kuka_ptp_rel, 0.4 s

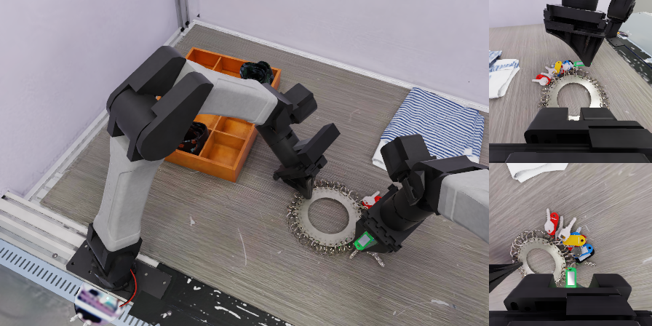R joints 35 94 63 -49 -1 61, 223 -100 56, 13 12 -99, -44 -89 -16, 18. L joints -27 116 76 -36 51 71, 304 29 20, -23 -75 -62, -96 27 2, 0. Camera -126 -3 719, 53 22 -82, 40 -92 1

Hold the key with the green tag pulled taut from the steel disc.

R: PTP_REL {A1 -0.32, A2 3.50, A3 4.69, A4 -1.84, A5 -2.30, A6 0.93}
R: GRIP(0.0)
L: PTP_REL {A1 0.03, A2 0.24, A3 0.39, A4 -0.55, A5 0.12, A6 0.58}
